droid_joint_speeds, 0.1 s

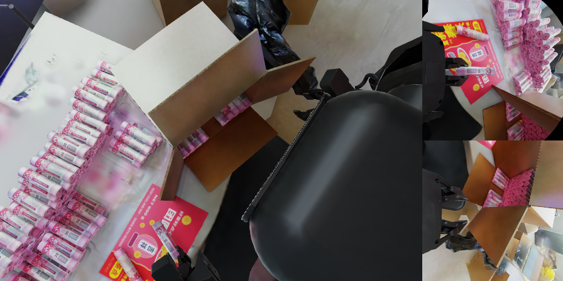R joints 78 -94 31 -135 -42 -38 -61, 98 -298 152, 64 3 -77, 6 -100 1, 49. L joints 63 11 5 -142 -10 43 -22, 170 231 67, 53 -21 -82, -38 -93 0, 23. Camera 171 50 946, 10 -16 -98, -84 -55 0

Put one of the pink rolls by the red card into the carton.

[0.00, 0.00, 0.00, 0.00, 0.00, 0.00, 0.00, 0.52, -0.01, -0.01, 0.00, 0.01, 0.00, -0.01, 0.00, 0.93]
